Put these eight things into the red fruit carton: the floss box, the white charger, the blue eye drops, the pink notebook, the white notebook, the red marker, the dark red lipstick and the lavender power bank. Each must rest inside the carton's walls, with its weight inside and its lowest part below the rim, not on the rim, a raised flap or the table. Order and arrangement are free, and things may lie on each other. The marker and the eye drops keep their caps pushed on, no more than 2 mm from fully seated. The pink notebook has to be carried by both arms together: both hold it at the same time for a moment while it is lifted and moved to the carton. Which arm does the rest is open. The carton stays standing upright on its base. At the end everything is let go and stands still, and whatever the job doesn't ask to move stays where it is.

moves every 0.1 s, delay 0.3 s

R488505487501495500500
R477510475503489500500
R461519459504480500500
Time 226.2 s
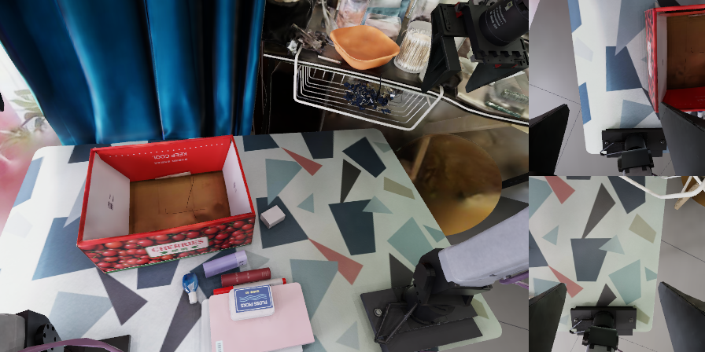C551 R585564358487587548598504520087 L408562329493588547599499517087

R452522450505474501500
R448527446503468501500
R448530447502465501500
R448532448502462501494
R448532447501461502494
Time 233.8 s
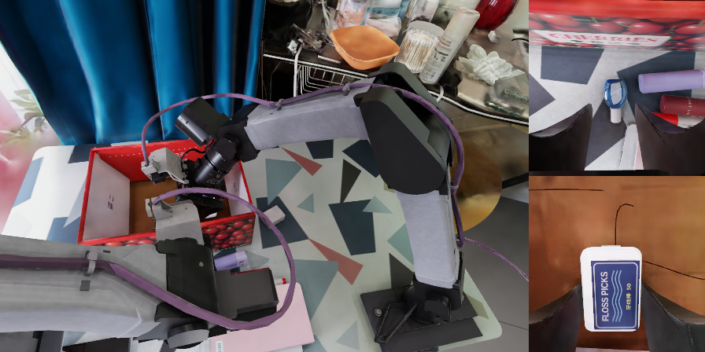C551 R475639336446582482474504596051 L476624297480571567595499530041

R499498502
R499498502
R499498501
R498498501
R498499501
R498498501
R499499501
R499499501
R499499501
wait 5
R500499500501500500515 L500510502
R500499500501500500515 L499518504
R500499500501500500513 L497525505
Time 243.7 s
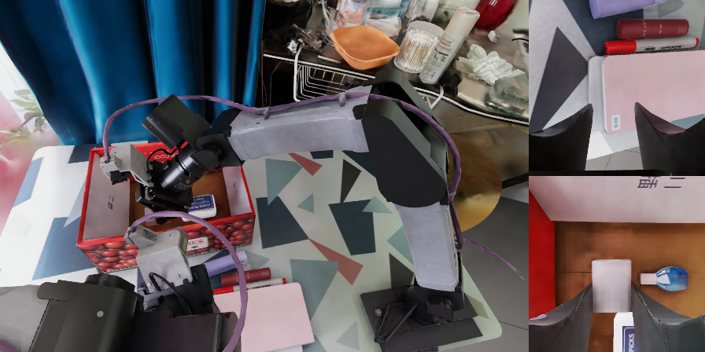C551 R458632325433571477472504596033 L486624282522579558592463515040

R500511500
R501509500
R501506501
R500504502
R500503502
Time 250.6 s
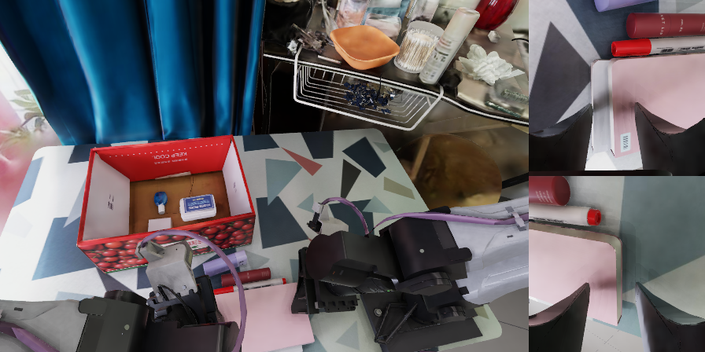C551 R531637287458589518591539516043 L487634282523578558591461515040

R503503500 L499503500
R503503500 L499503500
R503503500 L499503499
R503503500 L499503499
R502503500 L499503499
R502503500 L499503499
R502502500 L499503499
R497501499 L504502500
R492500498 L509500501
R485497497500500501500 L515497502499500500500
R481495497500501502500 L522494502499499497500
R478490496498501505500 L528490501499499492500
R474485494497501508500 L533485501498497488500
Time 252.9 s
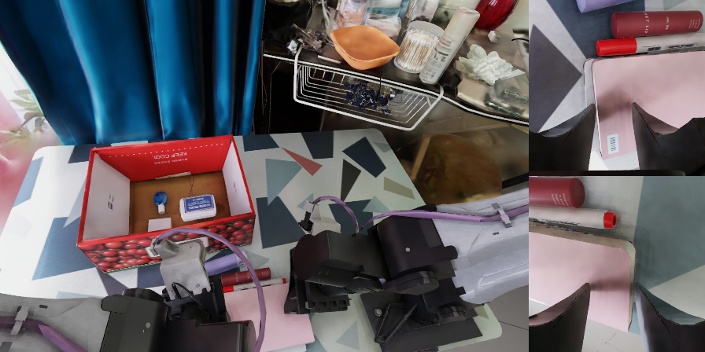C551 R528632287460590519592537516042 L491630283521579558593466513034

R462413505498502517500 L522410515499494479500
R459417509498501515500 L516411518500495480500
R452424518498499515500 L508418525500496480500
R447430523498498515500 L503426529499498480500
R441442528498496515500 L497440533498500481500
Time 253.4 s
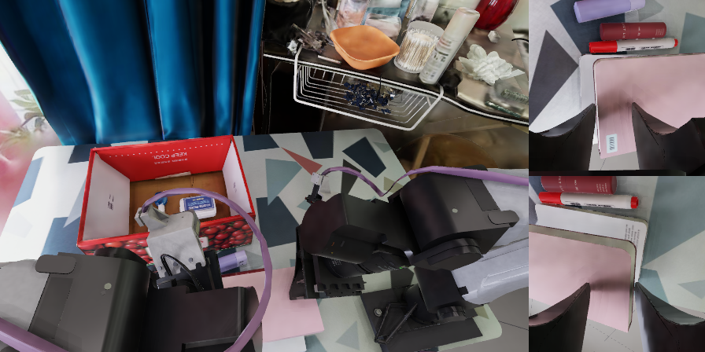C551 R525611290461590520592537516042 L487609286519580556592466518034

R438451531498495515500 L495451533498503481500
R435461531497493515500 L493466532498506483500
R435465531497492515500 L493476530498509484500
R435468531497491515500 L495479531498512484500
R434470531498492515500 L498480531497514483500
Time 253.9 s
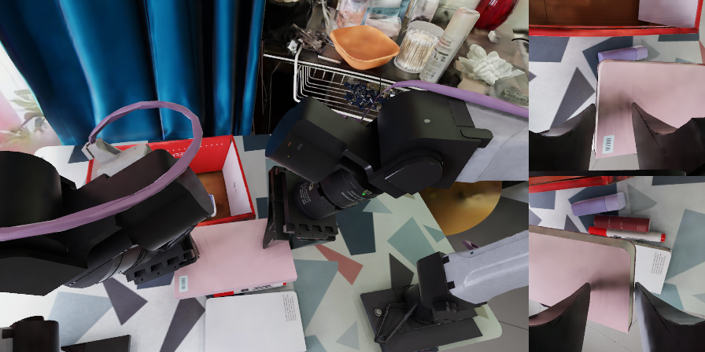C551 R512602305460589523592536516042 L474599301515581556589465527034

R434470529498491515500 L500475534499515483500
R434470529498491515500 L503470537502516482500
R433469528498491516500 L502467540505516482500
R433469528498491516500 L502467543507515481500
R438485519497491516500 L508490534504515481500
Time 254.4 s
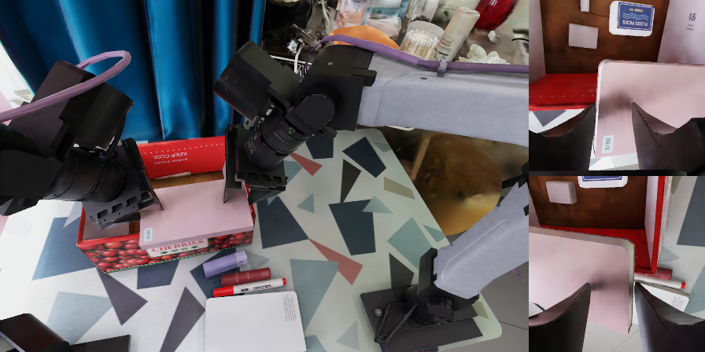C551 R495602324460589523591536520041 L457600318513584552588466533034

R443501512497492515500 L513513525501514481500
R458523496496492511514 L523530512500513484508
R469539484495493507500 L531540502498512486508
R476538477495494505500 L534538497497510488507
R479535474496494502491 L530535497497507492500
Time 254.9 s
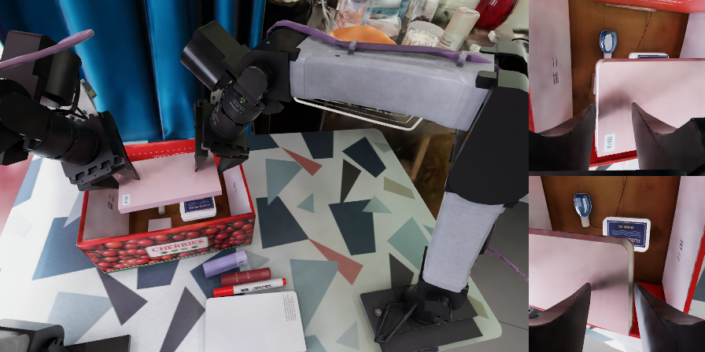C551 R481611341457586526590537524051 L446610334516584552588464530040

R476524477498495502495 L527525499498505494500
R474515479498495504500 L525519501499504495500
R470505481499496506500 L526510503500503494505
R469500483498496507500 L527506505500502493505
R470494483498496508500 L526498505501502491500
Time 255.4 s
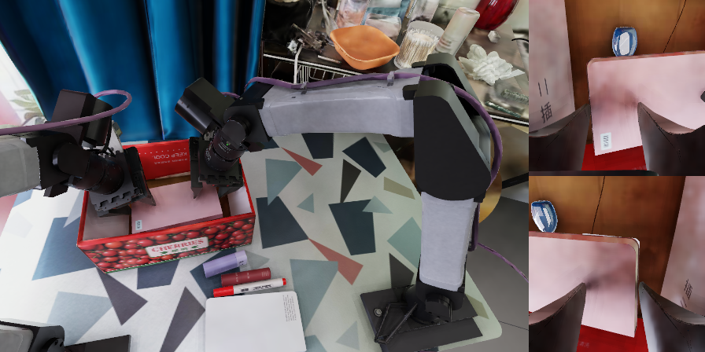C551 R481630340465590526592529525051 L448628332513588546591471529047

R471489484497496509500 L525491506502502489500
R471486485497497509500 L525488507503502488500
R471486484497496509500 L525488507503502488500
R471486484497496510500 L525488506503502488500
R471486484497496510500 L525488506503502488500
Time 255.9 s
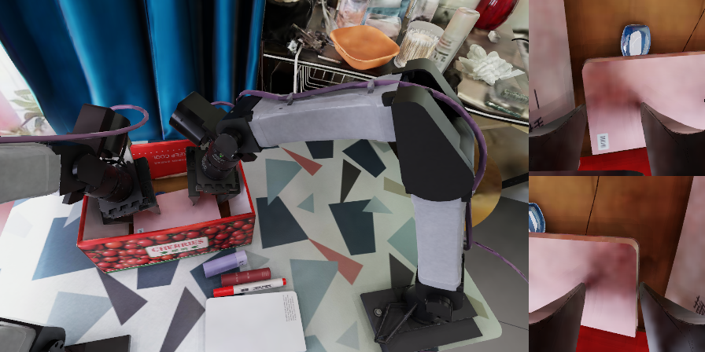C551 R481632339466590527593527526051 L448631332510589544592475529051

R471486484497496509500 L525488506503502488500
R472486484497496509500 L525488506503502488500
R476486492499498508500 L516487509504500492500
R482487501501500506500 L508487512504498495500
R491491503503500503506 L500490508504497498506
R501495505504501500506 L492493505503496501506
R499490505503501501500 L493486509505496501500
R497485504503501502500 L495479512507497500500
R494464503503500504500 L496462510507497500500
R493445502503501505500 L498445508507497500500
R500422493503503507500 L508427498509496499500
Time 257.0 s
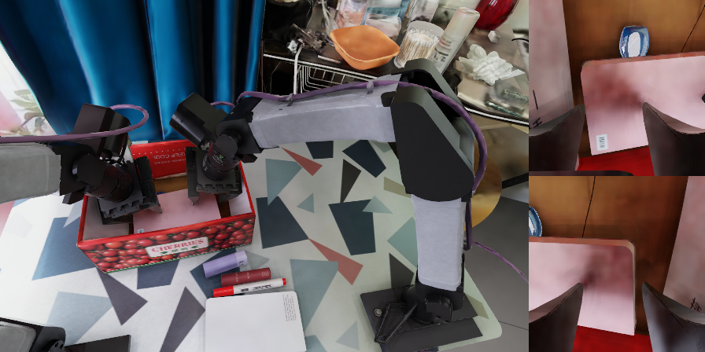C551 R482633340467590528593526526056 L448631332511589545592474529056

R505404485504505511500 L518416488511495497500
R519411468503508512500 L532426470512496495495
R528428455502510513500 L540439459513495494495
R541455443499511510494 L543466445509497494493
R547475438497513508494 L542483441507497494500
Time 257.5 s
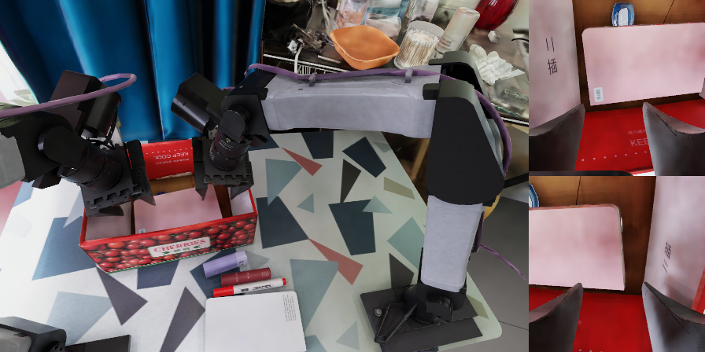C551 R489615334471592528595523522056 L453609323511588547593474527055

R547485438497512508493 L541493440507498493494
R547486439497512510500 L539500440506498493500
R546488441497509511495 L536514449506496493495
R546490442496508511500 L534529456506494493500
R541508447496505509500 L521546476505491494500
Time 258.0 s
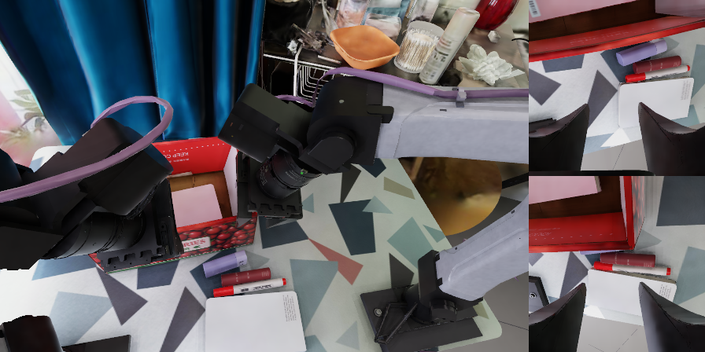C551 R513606304468590528595529513047 L476603291525583549595468505044

R535524453496503509500 L512554493504489495500
R521543471497504506500 L500546504503489497500
R508552486498505504500 L498532505503493498500
R501543497499505502500 L499515505502495497500
R501531499500503501500 L500504504502496498500
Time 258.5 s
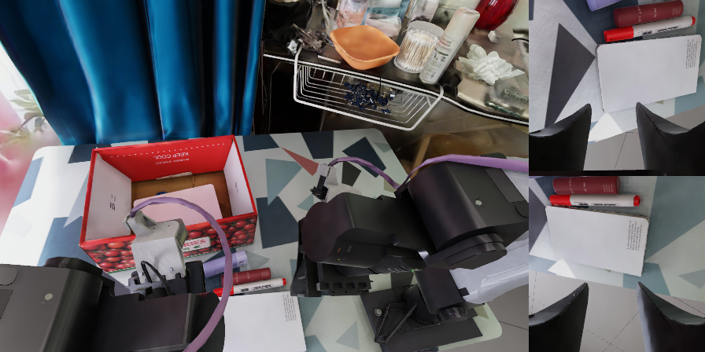C551 R529618284461589524592536514045 L483624281527581552593465507042

R497512499 L501498504502497498500
R496501499 L501497504502497498500
R495495498500501503500 L502496503502498498500
R495495498500501503500 L502496503502498498500
R495495498499501503500 L501497503502498498500
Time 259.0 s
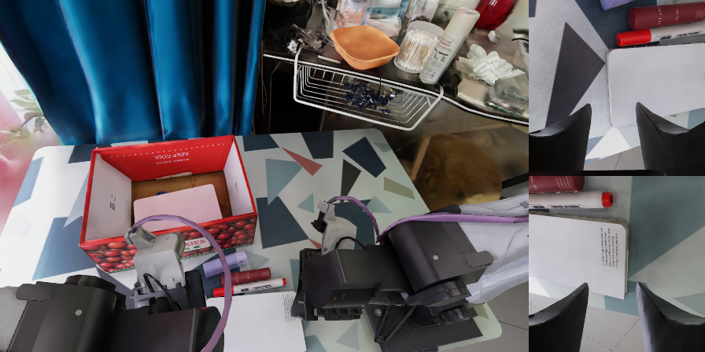C551 R530630284463589525593535511045 L483627281526581553593465508042

R495495498 L501497502
R496495498 L501498501
R496495498 L501498500
R496496499
R497496499
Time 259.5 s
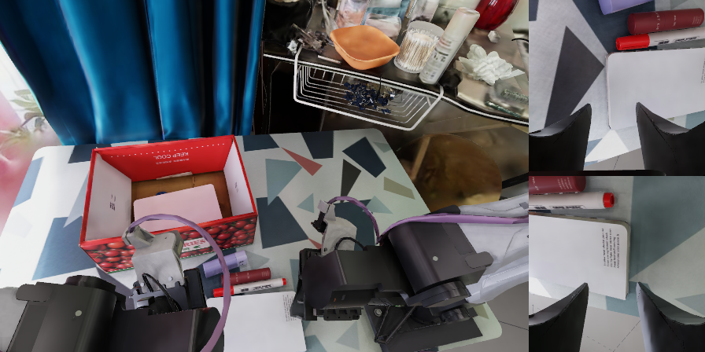C551 R530630284463589526593536510045 L483627282526579555593463509042

R497496499
R498496499
R498497499
R498497499
R498498500
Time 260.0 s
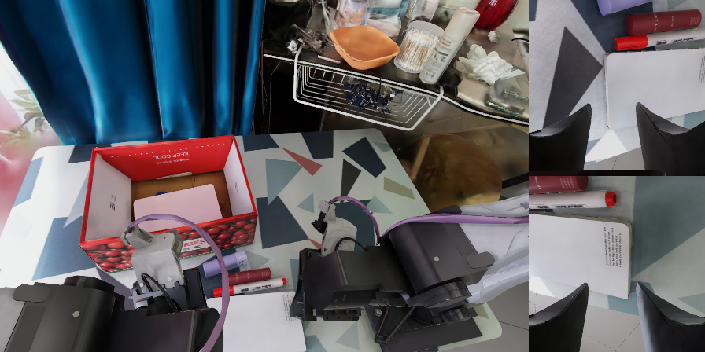C551 R529630284462589525592537510045 L483626282526579555592463509042

R498498500
R498498500
R498498500
R498498500
hold
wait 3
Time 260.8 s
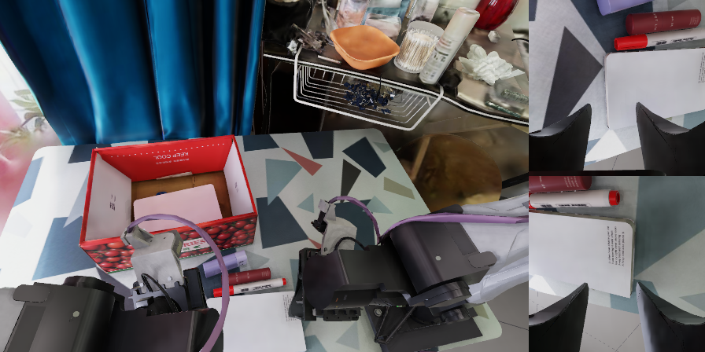C551 R529629284461588525592538510045 L483626282526579555592463509042

R502509499 L503508500
R503518498 L506516501
R507527499 L504526501
R515537500501500494500 L499532501499500505500
R516535501501500493500 L496527500499500505500
R514530501501500494500 L494523500499500504500
R513525501501500495500 L494518500499500503500
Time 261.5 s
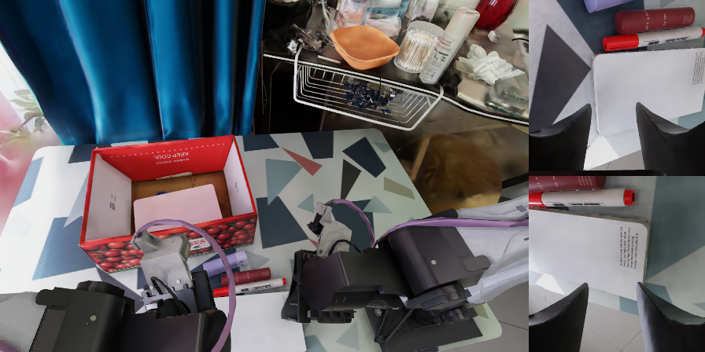C551 R526633283457587524590542510045 L487632282529578555591460509042

R513523501501500495500 L494516500499500504500
R514519501501500495500 L494512500499501504500
R514516502501500495500 L494509500499501503500
R513514502501501495500 L494507499499501503500
R512513502501501495500 L494506499499501503500
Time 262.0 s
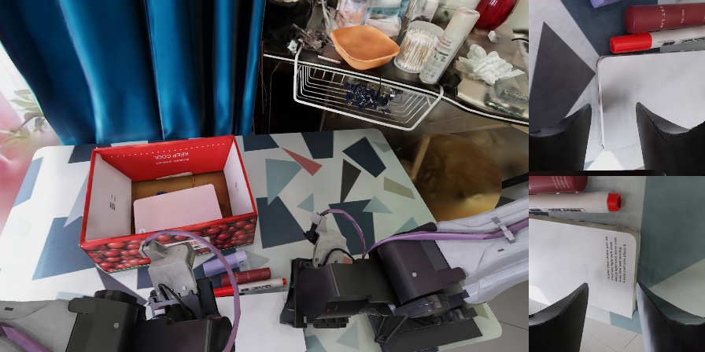C551 R527638283457587524590542510045 L487636282528578555591460509042

R512513502501501495500 L495506499
R512512502501500496500 L495506499
R510510501501500496500 L495505499
R506507501 L496505499
R506507501 L496505499
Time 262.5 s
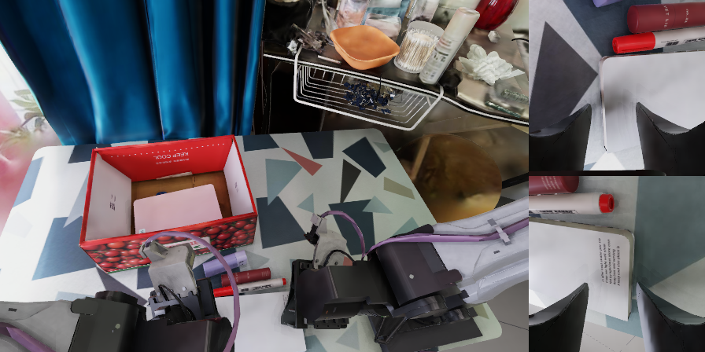C551 R528639283459588525591540509045 L487637282528578555592461509042

R506506501 L496505499
R502504501 L501502500
R496500500 L506500501
R490498499500500499500 L512498501499499500500
R484495498500501502500 L518495500499499498500
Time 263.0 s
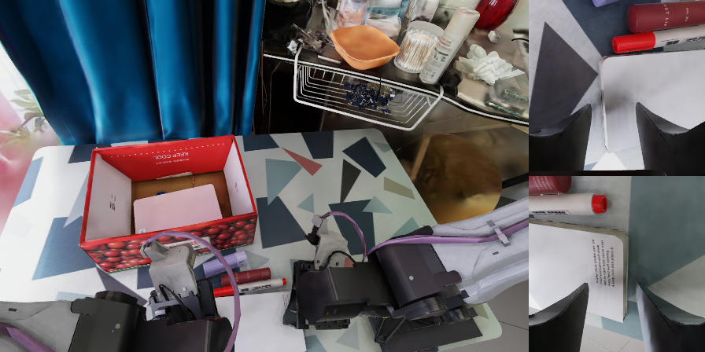C551 R528639283459588525591540510045 L487637282528578555592461508042

R480491498499502505495 L522492499498498494500
R475486498499503508495 L526487499498498490500
R476484498498503509491 L525486498498498489495
R474483498498503511491 L526485498497498488495
R471479497498503512491 L529482498497497486495
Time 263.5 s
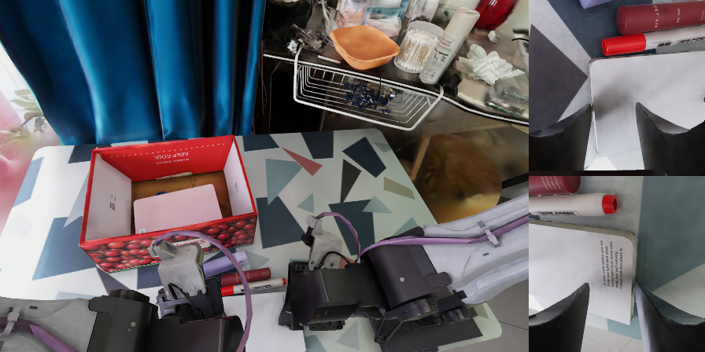C551 R526640283461588525592538510041 L489637283527579555592463508042

R467476497498503514493 L532478499497497485491
R462461496497504517494 L536464499498496482495
R458446495497504519500 L541449500498496479492
R458434495497504519500 L541436500498496479494
R461426496497504520500 L539427501498495478495
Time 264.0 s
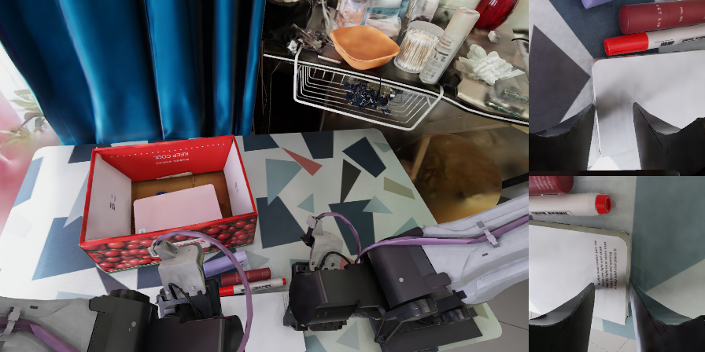C551 R527640283462589525593536511032 L489637282526579555593465507035

R462417499497504520500 L536418503498495478500
R464411502497504519500 L532412505498494479500
R461409507498503519500 L526410509498494479500
R460412511498502518500 L522411512499495479507
R454418518498500517500 L514417518499496480500
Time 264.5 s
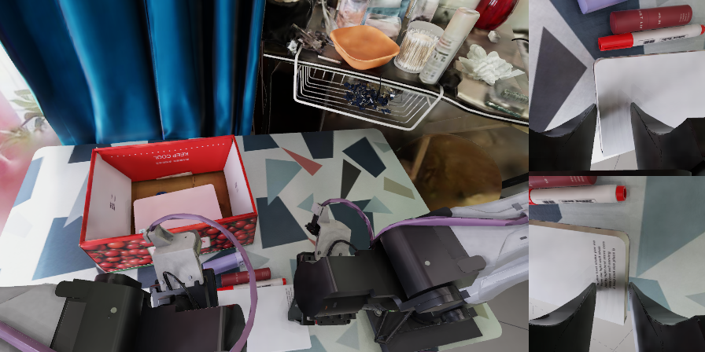C551 R527622283463589526593536511031 L488620283524581554593466509032

R450424523498498515500 L509421522499497480500
R443437529498496515500 L503433528499499481500
R440446532497493515500 L500442531498501481500
R437457534497491515500 L499456532498504482500
R435463534497489515500 L498466531498507483500
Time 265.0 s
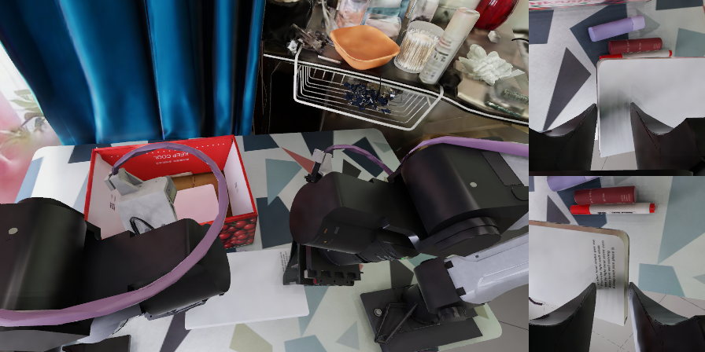C551 R518603295462588528593536511031 L478601294520581556592464518031

R436468533497488515500 L500471532499510483500
R436469532496488515500 L503472534499512482500
R436470530496487515500 L504471535501514482500
R435470530496486515500 L505469537502515482500
R434470529496486516500 L505468539504515482500
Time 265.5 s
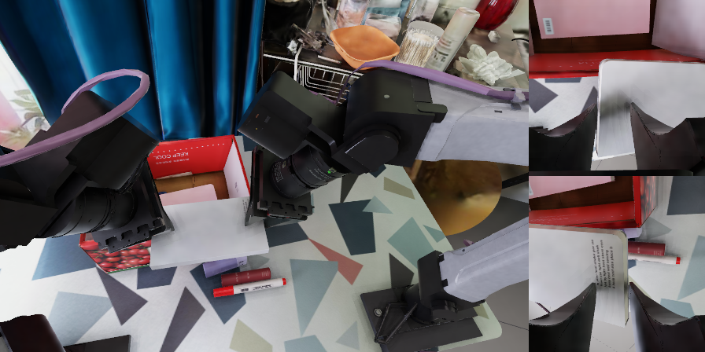C551 R502600315461587528592537515031 L462599311515582555589464529031

R434470529496486516500 L506469541505515482500
R437481524497487516500 L509488535503514482514
R439492519496487516500 L512507529501514482500
R455518504495489512505 L518523517500513484496
R469540492495491507505 L522537507499511487491
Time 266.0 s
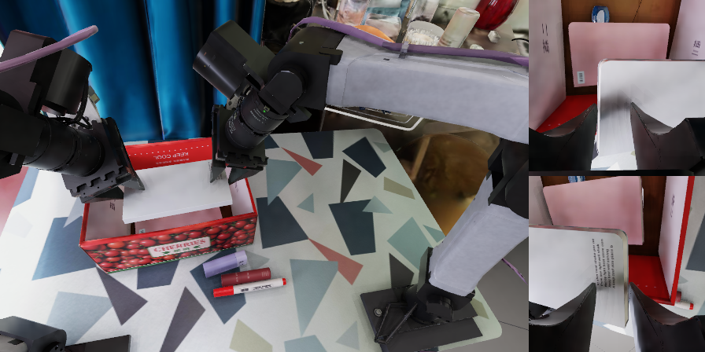C551 R486601335457586528590538522031 L448600329516583553588464531041

R478544480494492504505 L531535500499511488495
R480543474494493501500 L535530499499510490500
R480533474496494500500 L535521500500509491500
R478525476497494501500 L533514502501507492500
R474513479497494504506 L531507503501506492504
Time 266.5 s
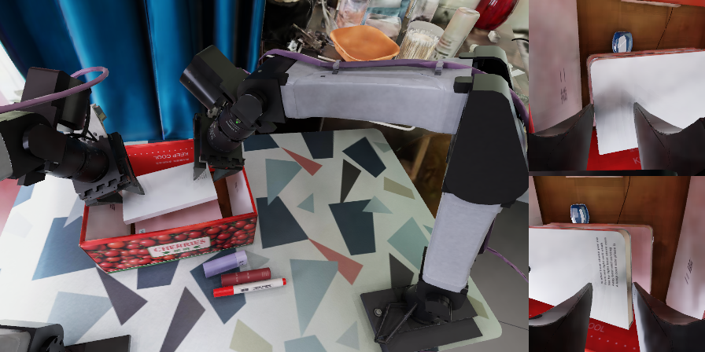C551 R482617340458586528590536524039 L445619332516586549589466529038

R470505481496495506506 L531503504501505491500
R472497481496495508500 L530496505501505490500
R473492483496495509500 L528491506502504489500
R473487484495495510500 L527488506503503488500
R473487484495495510500 L527488506503503488500
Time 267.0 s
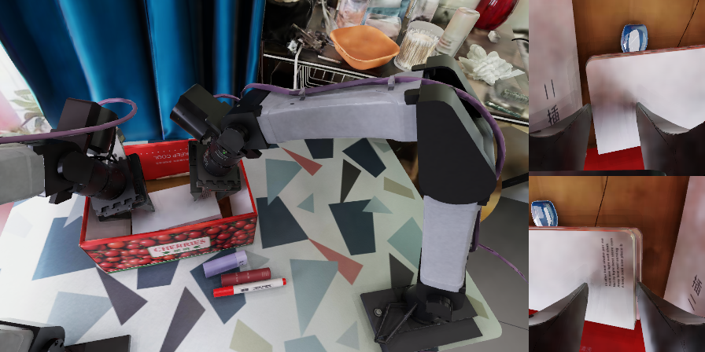C551 R482629338466589530593527526046 L447628331513588546592472527042

R473487484495495510500 L528488506503504488500
R473487484495495510500 L528488506503504488500
R473487484495495510500 L527488506503503488500
R473486484495495510500 L528488506503504488500
R478487492497497509500 L519488508503501491500
R483487500500499507500 L510487511504499495500
R493491502501500504505 L503490508504498498505
R502495504502500501505 L496493505503497501505
R502491504 L496486509505497500500
R501486504501500502500 L498478513507498500500
R501469500502499503500 L498461507507498500500
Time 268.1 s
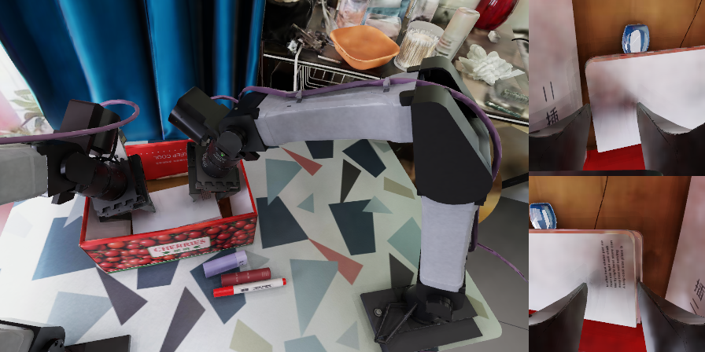C551 R481628339465588531593527526050 L447628331513588546592472527046

R500451496502498504500 L498445502506499500500
R508431487503489504500 L486425499508503505500
R512416479505481506500 L474415495508507509500
R524429468504469503500 L458431491506511515491
R533449462502461500500 L448450489504515519491
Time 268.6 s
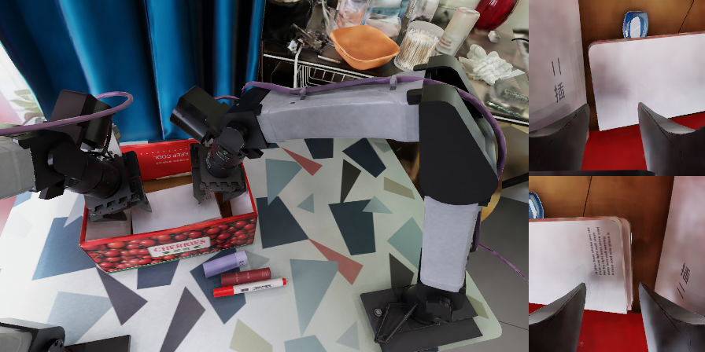C551 R487620335470591528593522529050 L445615326511590543593475527046

R538470461502456496496 L451472489502514519492
R542485460502454494500 L459482493502514517500
R540492461503452494500 L475483499503510512500
R540493462503452496500 L486484502504507508500
R539494464504452497500 L493483505505504505500
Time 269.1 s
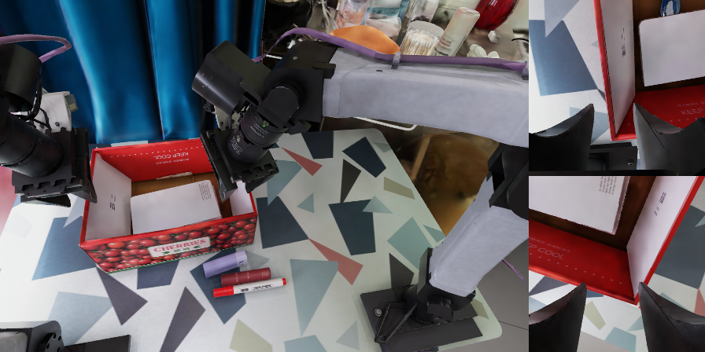C551 R500605323465592518576517563047 L429603321501592540598491517036

R539495465504452498500 L495484505505501503500
R537500466505452498495 L496484505505500502500
R535505466505452499495 L497484505505499502500
R529523468505454499500 L497487504505499502500
R523538469504456499500 L498492502503499501500
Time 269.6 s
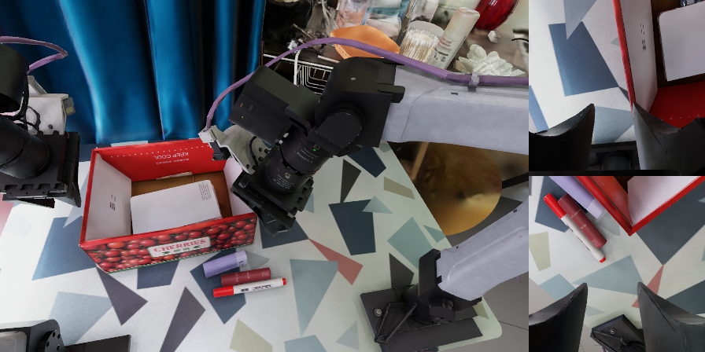C551 R517605309467594503531508595045 L427602321499592540599496510036

R509550478502469499500 L500497501
R499554485499481498500
R495543492498490498500
R498535492497494497500
R499518493497495498500
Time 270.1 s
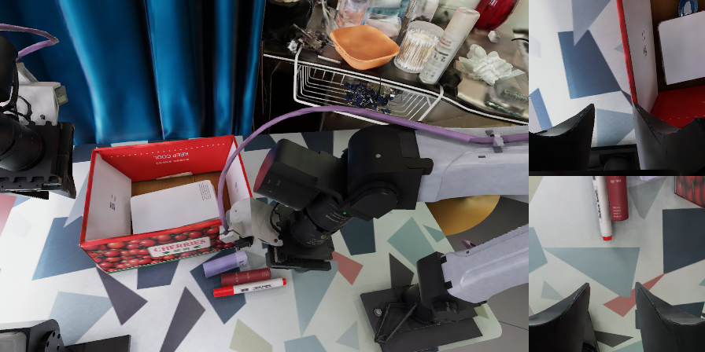C551 R523621300468595496487500599042 L426598322498590544599498510036

R500507494497496500500
R500503494497497500500
R500502494497497500500
R500501495497497500500
R500501495497497500500
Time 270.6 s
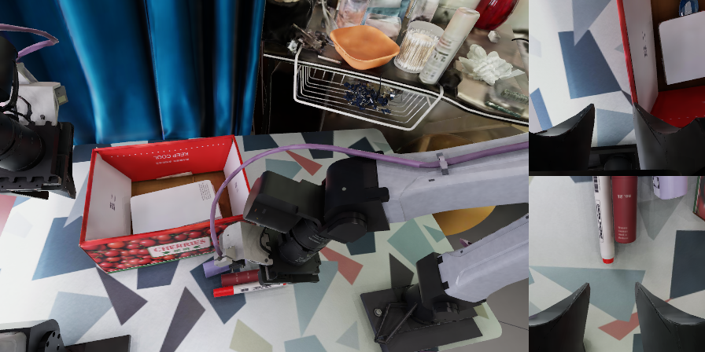C551 R523630299472596495484500599042 L426598322497590544599498510036

R500501495497498500500
R500501496
R500501498
hold
hold
